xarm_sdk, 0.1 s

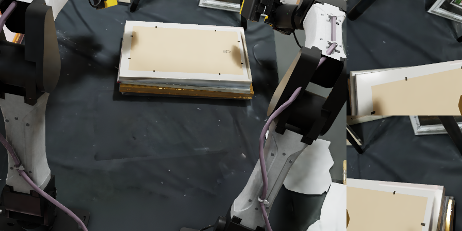R 579 -216 179, 59 57 -57, 35 -82 -45, 94. L 546 124 189, 58 -40 -71, 3 -86 51, 94. Camera -116 -25 730, 52 -2 -86, 14 -98 11
right.set_servo_cartesian([578.5, -216.3, 179.2, -141.9, -43.1, -4.9])
right.set_gripper_position(850)
left.set_servo_cartesian([545.9, 124.2, 188.9, 144.1, -28.7, 21.5])
left.set_gripper_position(850)

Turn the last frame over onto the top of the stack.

finish()
